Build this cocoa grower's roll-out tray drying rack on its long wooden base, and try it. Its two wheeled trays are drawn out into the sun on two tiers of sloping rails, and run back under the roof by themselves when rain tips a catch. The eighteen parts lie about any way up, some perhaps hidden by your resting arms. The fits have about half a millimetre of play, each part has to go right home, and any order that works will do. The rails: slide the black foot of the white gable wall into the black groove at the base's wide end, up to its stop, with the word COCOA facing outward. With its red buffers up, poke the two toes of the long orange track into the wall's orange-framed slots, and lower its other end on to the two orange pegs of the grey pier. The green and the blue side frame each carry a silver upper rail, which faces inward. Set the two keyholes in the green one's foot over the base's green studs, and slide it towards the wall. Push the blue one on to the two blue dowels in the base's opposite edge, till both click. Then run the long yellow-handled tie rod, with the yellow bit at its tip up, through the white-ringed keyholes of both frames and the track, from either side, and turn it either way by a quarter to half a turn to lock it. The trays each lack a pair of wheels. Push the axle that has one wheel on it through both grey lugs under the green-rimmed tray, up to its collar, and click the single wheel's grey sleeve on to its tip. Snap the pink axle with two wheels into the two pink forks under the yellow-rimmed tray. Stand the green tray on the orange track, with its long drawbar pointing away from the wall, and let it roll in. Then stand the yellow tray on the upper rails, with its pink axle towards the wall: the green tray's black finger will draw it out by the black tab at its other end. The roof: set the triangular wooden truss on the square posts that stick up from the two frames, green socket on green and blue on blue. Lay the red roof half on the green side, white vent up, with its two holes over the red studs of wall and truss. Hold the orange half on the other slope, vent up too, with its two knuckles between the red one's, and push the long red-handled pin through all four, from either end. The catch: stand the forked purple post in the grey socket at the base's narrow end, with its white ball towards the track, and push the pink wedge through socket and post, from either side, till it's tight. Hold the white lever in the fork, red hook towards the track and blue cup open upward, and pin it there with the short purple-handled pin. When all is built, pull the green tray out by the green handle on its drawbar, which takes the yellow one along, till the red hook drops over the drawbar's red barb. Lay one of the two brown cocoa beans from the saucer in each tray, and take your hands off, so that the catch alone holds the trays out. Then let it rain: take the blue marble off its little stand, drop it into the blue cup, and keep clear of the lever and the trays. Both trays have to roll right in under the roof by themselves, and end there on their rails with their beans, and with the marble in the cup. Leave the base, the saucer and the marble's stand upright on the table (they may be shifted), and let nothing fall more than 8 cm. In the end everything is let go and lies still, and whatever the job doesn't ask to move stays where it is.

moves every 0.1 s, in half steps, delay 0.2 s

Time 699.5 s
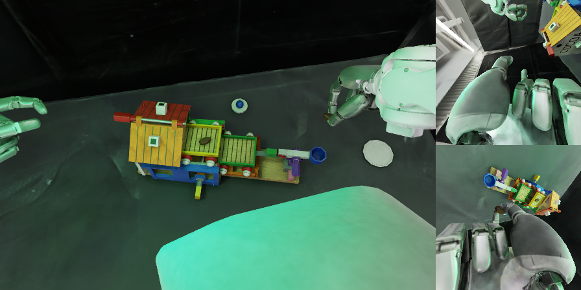C565 R557649334480596480468474409013e605547273 L425626321598513515480556580039e401606210

R423564507510458490490e466554558
R407570501512456492490e462564559
R395572492513456497490e461574555
R391570483512458503490e464578549
R394564478511462507490e466578539
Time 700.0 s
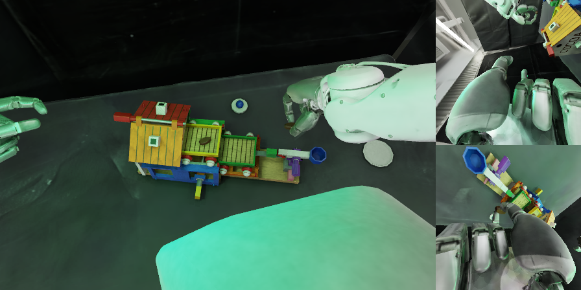C565 R536665336494599487503487401013e597560285 L425626321598513515480556580039e401606210

R407552475509468506490e470570530
R427538477507478506490e479556520
R456524486503488505490e487534511
R483510494e495512503
R496502499
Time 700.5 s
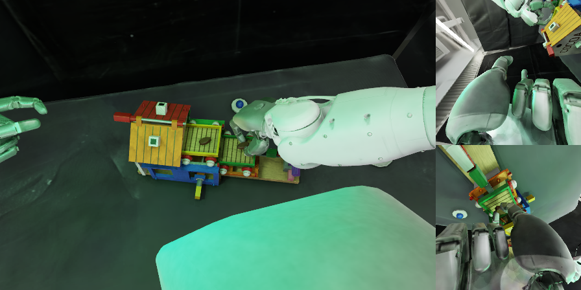C565 R515676331492599492527495404013e591575292 L425626321598513515480556580039e401606210

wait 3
R500502500
R500506500
R500508500
R500508500
R500506500e484490500
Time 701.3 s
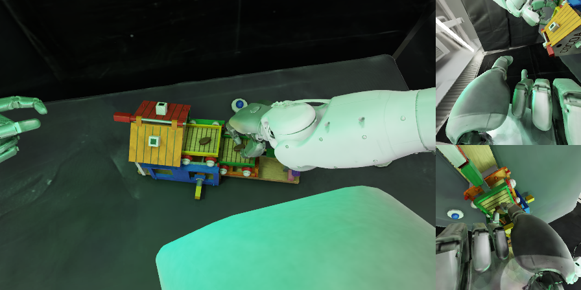C565 R514677331491599492528495404013e590577293 L425626321598513515480556580039e401606210

R500504500e482486500
R500504500
R502506500
R502508500
R500508500
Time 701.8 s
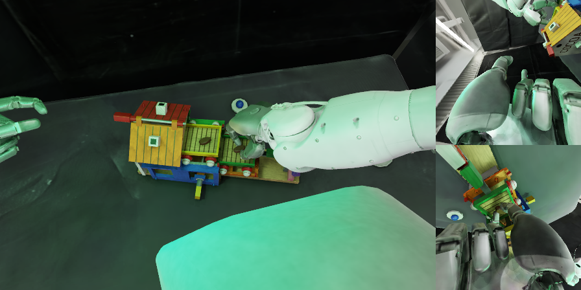C565 R514679331491599492528495404013e587576293 L425626321598513515480556580039e401606210

R500508500e484492500
R500504500e482488500
hold
hold
hold
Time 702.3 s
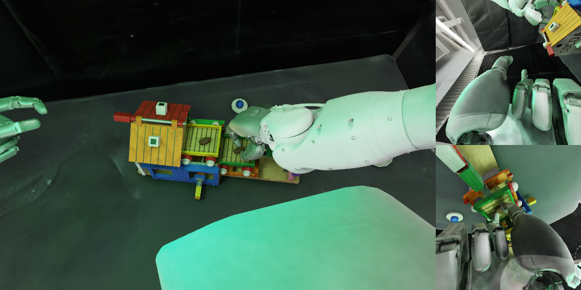C565 R514680331491599492528495404013e585575294 L425626321598513515480556580039e401606210

hold
R500500500502500500514
R500500500502500500507
hold
hold
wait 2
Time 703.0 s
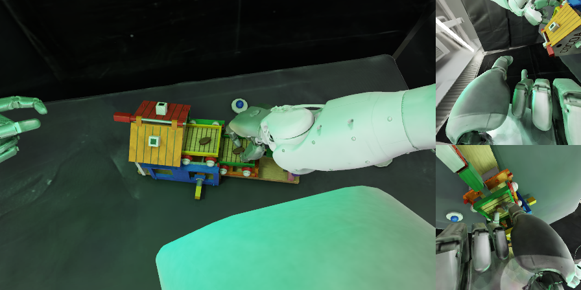C565 R514680331491599493528495404018e585575294 L425626321598513515480556580039e401606210

R504498501500500500507
R506496499500500500507
R504498499
hold
hold
hold
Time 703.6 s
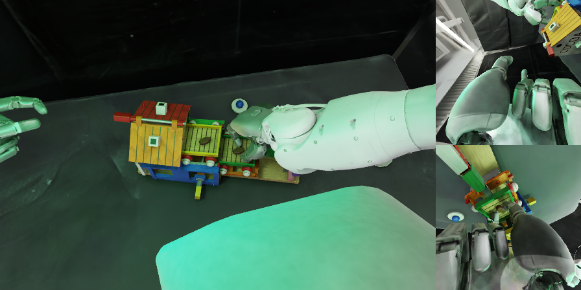C565 R515680331491599493528496404022e585574293 L425626321598513515480556580039e401606210

R500488502
R500476502
R502470502
R502470500
R502470500e497470493
R502472502e494470492
R498484502
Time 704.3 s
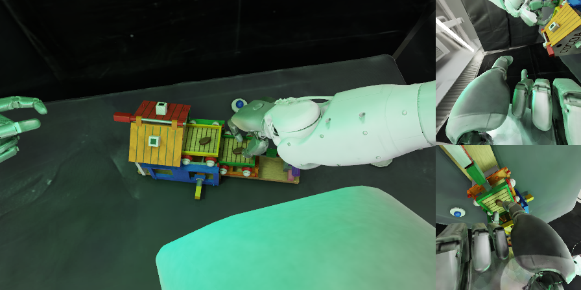C565 R515674331491599493528495404022e587570292 L425626321598513515480556580039e401606210

R498496500500500500512
R500500498498500500512
R500500500498500500507
hold
hold
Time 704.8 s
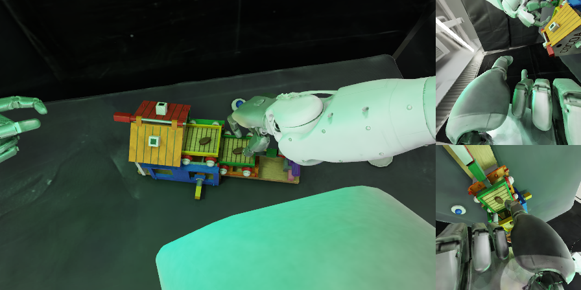C565 R515671331491599492528495404033e587567291 L425626321598513515480556580039e401606210

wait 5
R494492507502502502500e508504500
R484472525500506508500e527518500
R482448551499514514500e549532499
R496428573500522516500e563542496
R520422585503526515500e566542490
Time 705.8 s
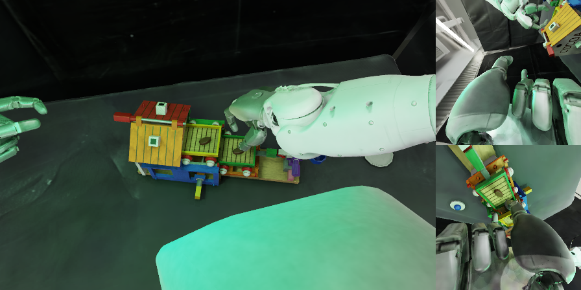C565 R513667335486599492525496403034e590570291 L425626321598513515480556580039e401606210

R537432578503524513500e556536488
R533458553501518506500e537524490
R517484522500508502500e513510495
R503498503
hold
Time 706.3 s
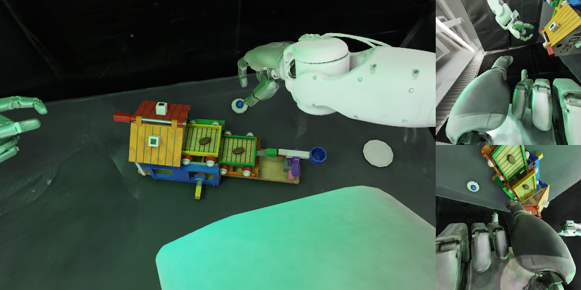C565 R517651352476597497508499400034e602578289 L425626321598513515480556580039e401606210

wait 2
R496504509502502502500e497508503
R485516529505502505500e488532509
R474534551506504510500e476562517
R471558565505506513500e465588517
R478582567505510515500e460606511
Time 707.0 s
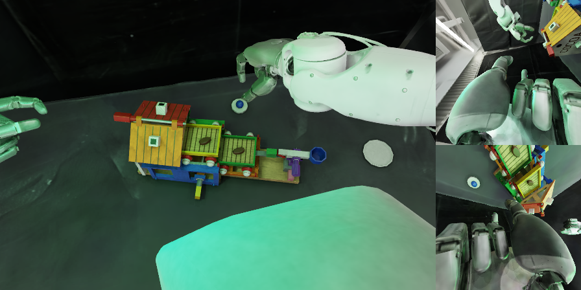C565 R516653357472596500506502400034e601584290 L425626321598513515480556580039e401606210

R497608559501516515500e461614499
R517626543495520511500e462614487
R532632524492520506500e468604478
R536616506491516502500e476580478
R526576496494510501500e485548484
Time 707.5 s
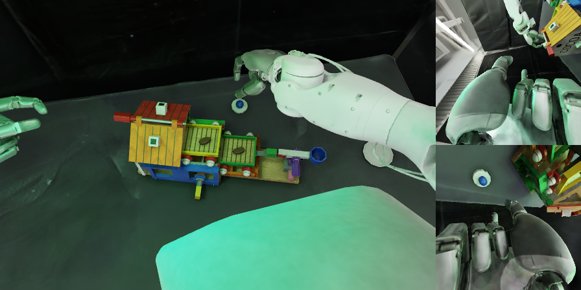C565 R516678372462592506492503400034e592609291 L425626321598513515480556580039e401606210

R509530496e495518493
R500506500
hold
hold
hold
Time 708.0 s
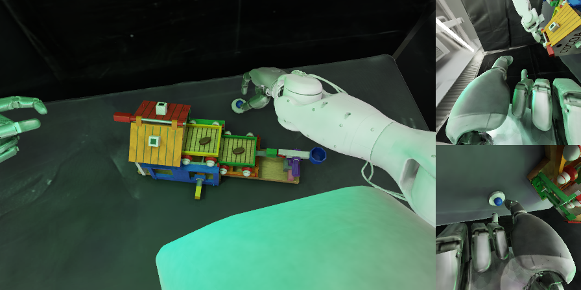C565 R520691373462592505486500401034e589619288 L425626321598513515480556580039e401606210

R498506500
R496512501
R496516501
R496514499
R496512499
R498510500
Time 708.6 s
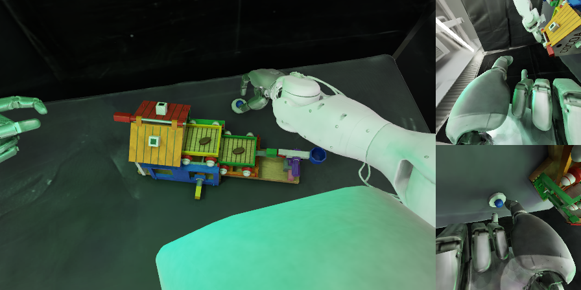C565 R519693373462592505486500401034e587620288 L425626321598513515480556580039e401606210

R498508500
R498508502
R498510502
R498510500
R498508500
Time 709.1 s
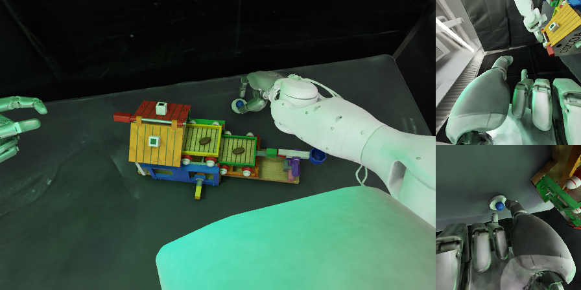C565 R519696373462592505486500401034e585621288 L425626321598513515480556580039e401606210

R498506500
R498506500
R498508500
R498508500
R498508500
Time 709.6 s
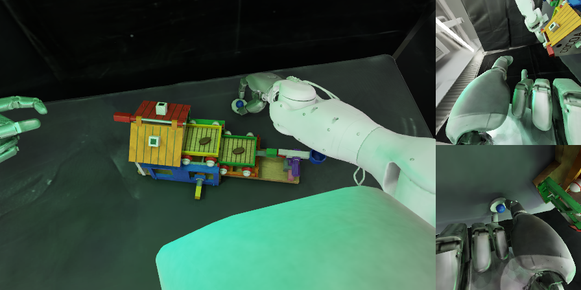C565 R518698373462592505486500401034e583622287 L425626321598513515480556580039e401606210

R496506501500500500489
R494506501500500500489
R494506499500500500494
R498506498
R498506498498500498483
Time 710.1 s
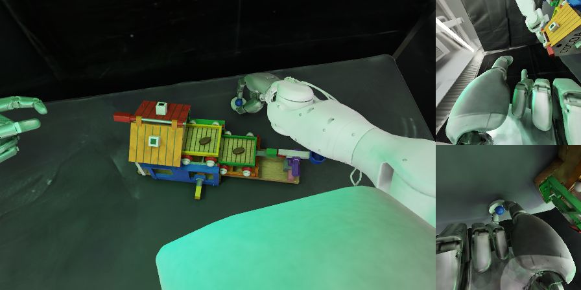C565 R517698374461592506486501401025e581623287 L425626321598513515480556580039e401606210

R501504496498500498483
R503504497498500498491
R502504498498500500491
R502504498498500500491
R502504498
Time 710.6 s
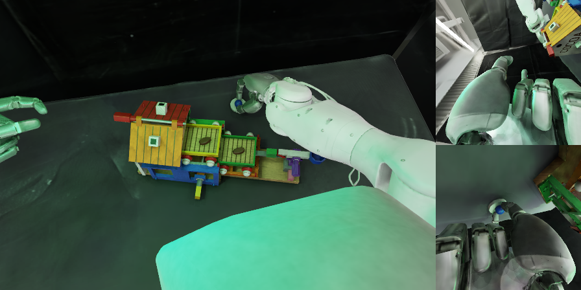C565 R516698374461592506486500401018e580623287 L425626321598513515480556580039e401606210

R502504498
R503504497
R503504497
R502504498
R502504498
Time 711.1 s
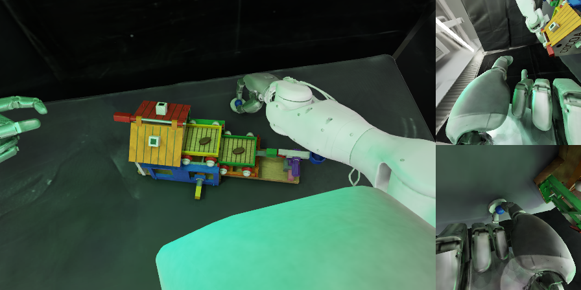C565 R516698374461592506486500401018e580623287 L425626321598513515480556580039e401606210

R502504498
R503504497
R503504497
R502504498
R500504498
R503504497
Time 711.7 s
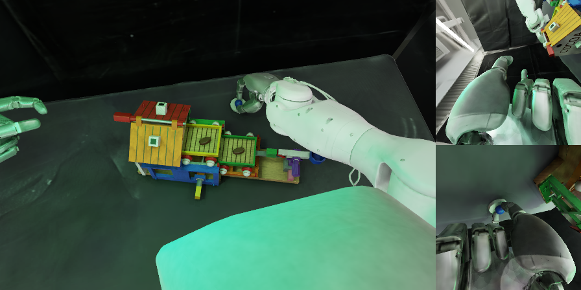C565 R517698374461592506486500401018e580623287 L425626321598513515480556580039e401606210

R503504497
R502504498
R500504498
R500492498
R503480497
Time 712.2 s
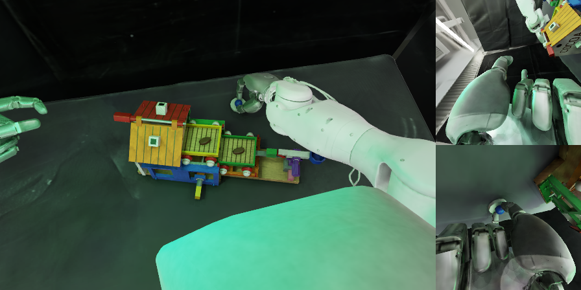C565 R517698374461592506486500401018e581622287 L425626321598513515480556580039e401606210

R502482500
R502480502
R500474500
R502480502
R502490502
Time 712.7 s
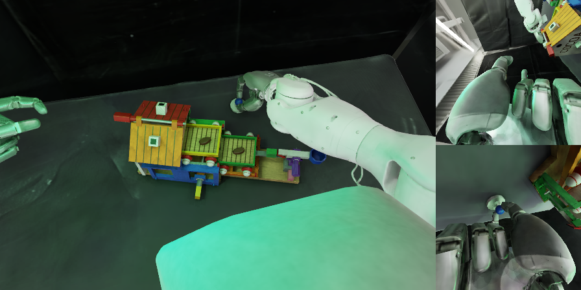C565 R517695373462592505486500401018e583621288 L425626321598513515480556580039e401606210

R502492500
R502494502
hold
hold
hold
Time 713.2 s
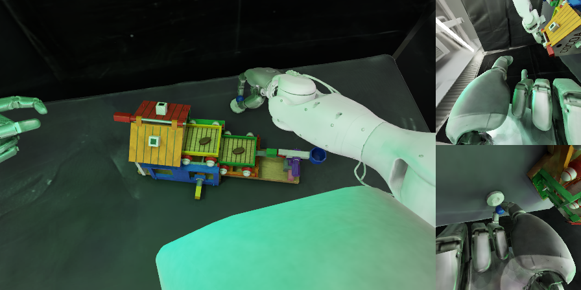C565 R517692373462592505486500401018e585619288 L425626321598513515480556580039e401606210

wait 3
R502494500502498498490e504496501
R509478506505496497490e513486505
R522458513507496495490e527470508
R531442515510494492490e539454511
R544430514513492489490e550442507
R555422509513492487490e561432504
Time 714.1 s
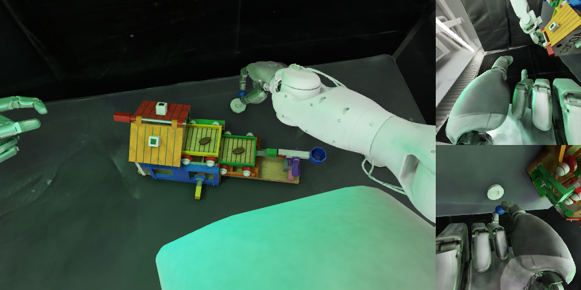C565 R520684375465593508490505401018e591613289 L425626321598513515480556580039e401606210

R568422497513494487490e569426495
R578426483509496488490e575422484
R587432471507498489490e578420473
R590438455504500491490e581424461
R588448440499502494490e580432449
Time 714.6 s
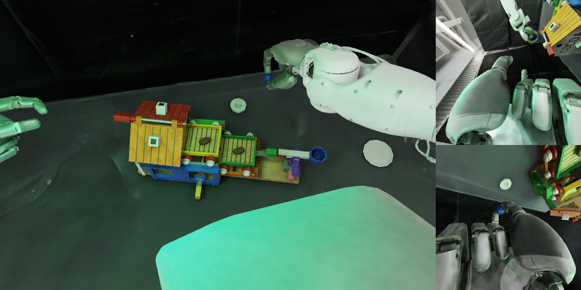C565 R535667372474595514497514401018e606597288 L425626321598513515480556580039e401606210

R579458426497504497490e577442440
R565466414494506501490e573454433
R550472407492506506490e568468429
R533476403491504510490e560480428
R514478405491504514490e551490432
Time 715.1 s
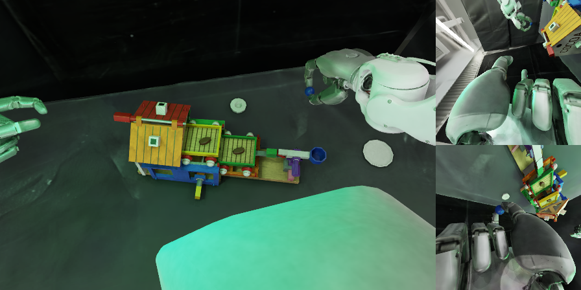C565 R554656353477597512496511401018e625582274 L425626321598513515480556580039e401606210

R498482411490502516490e541500440
R489484422493502515490e532508448
R484484435495500513490e526510457
R484486453495500511490e517510469
R490492473498500508490e510506482
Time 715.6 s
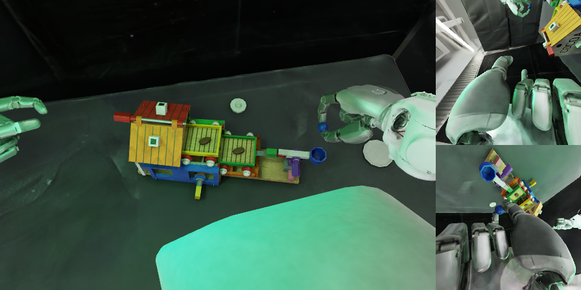C565 R554651327464593503494501400018e637580258 L425626321598513515480556580039e401606210

R498498491e504502493
hold
hold
hold
hold
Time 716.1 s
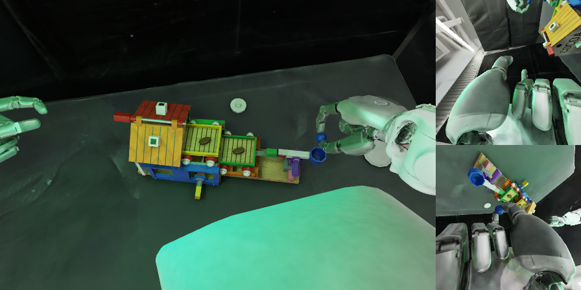C565 R553650324461592502494500400018e639581255 L425626321598513515480556580039e401606210

R504510501
R508522502
R510528500
R510528500
R506520501
R504518501
R506520499
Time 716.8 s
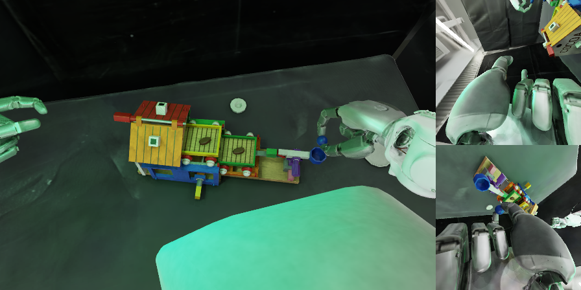C565 R555656324461592503494500400018e639582255 L425626321598513515480556580039e401606210

R508522500
R506518501e493490511
R504516501e493488513
R504514501
R504514499
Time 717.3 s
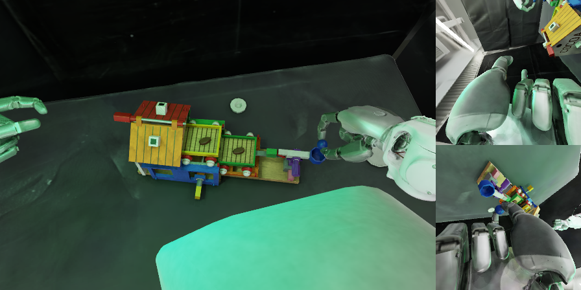C565 R557660325461592503494500400018e638581257 L425626321598513515480556580039e401606210

R504512499
R504512501
R504508501
R502508498
R500508498
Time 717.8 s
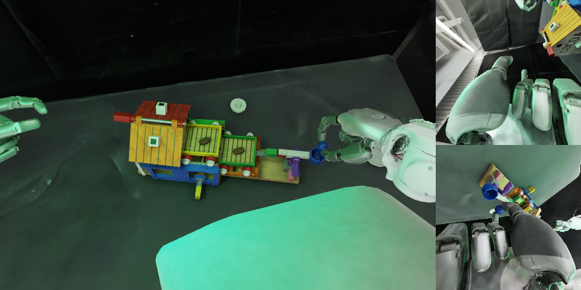C565 R558663325461592503494500400018e637581258 L425626321598513515480556580039e401606210

R500508500
R500508500
R500508500
R502508500e493490511
R502508500e491490510
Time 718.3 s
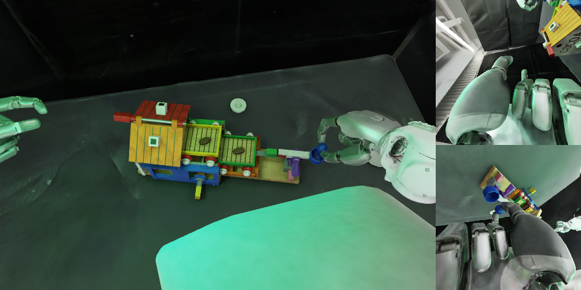C565 R558665325461592502494500400018e637581259 L425626321598513515480556580039e401606210

R500506500
R500508500
R500508500
R500508500
R500508498
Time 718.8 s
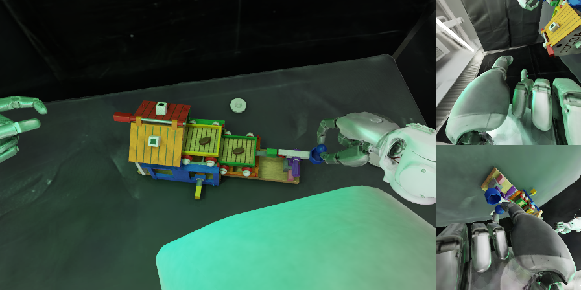C565 R558667325461592503494500400018e635580261 L425626321598513515480556580039e401606210

R500504498
hold
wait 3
R500504500
R500506500
R500508500
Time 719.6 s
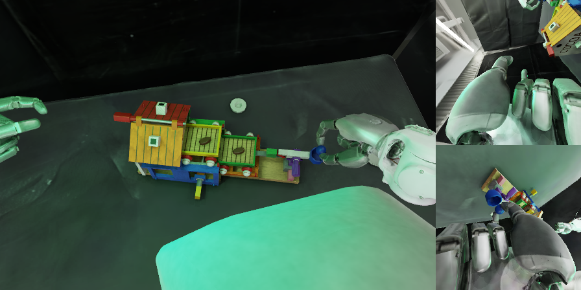C565 R558668325461592502494500400018e635580262 L425626321598513515480556580039e401606210

R500504500
R500504500
R502506500
R502508500
R500504500
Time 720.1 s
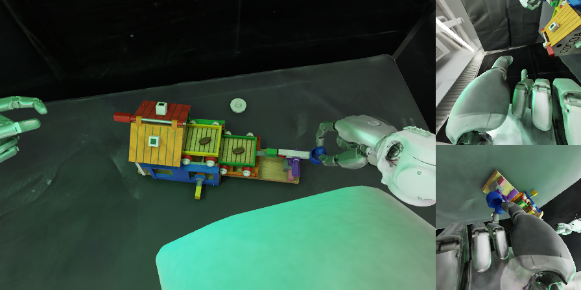C565 R559670325461592502494500400018e635580262 L425626321598513515480556580039e401606210

R500504500
R500506502e491492510
R500506502e491492512
hold
hold
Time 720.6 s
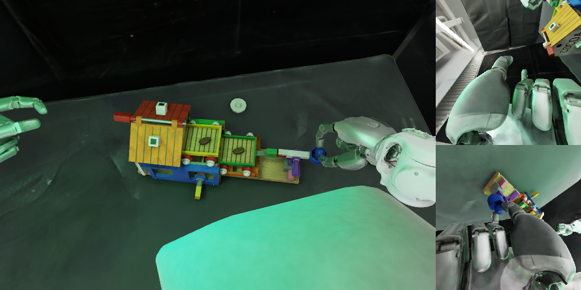C565 R559671325461592502494500400018e634580264 L425626321598513515480556580039e401606210

hold
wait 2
R500502500500500500514
R500500500500500500506
hold
hold
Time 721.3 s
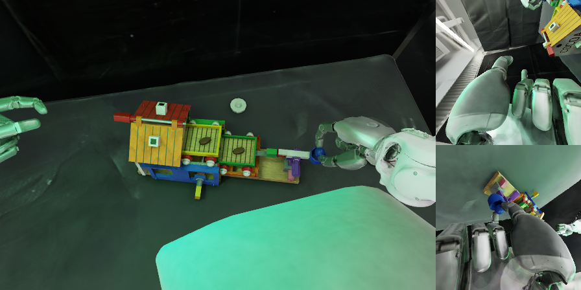C565 R559671325461592503494500400021e633579264 L425626321598513515480556580039e401606210

hold
hold
hold
R502500498498500500511
R505500497498500500511
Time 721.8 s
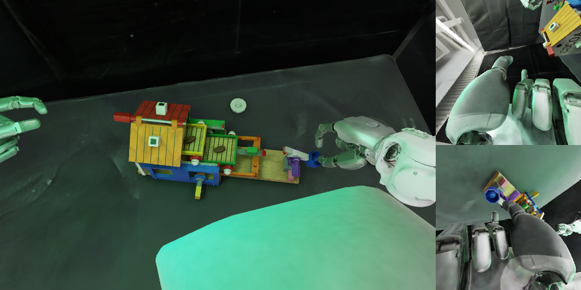C565 R559671325461592503494500400023e633579264 L425626321598513515480556580039e401606210

R506498499500500500506
R504498499
hold
hold
hold
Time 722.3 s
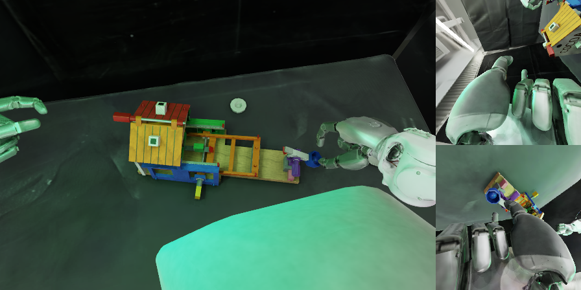C565 R560671325461592502494500400030e634579263 L425626321598513515480556580039e401606210

hold
R504488501
R506476501
R506472501
R506472499
R508472500
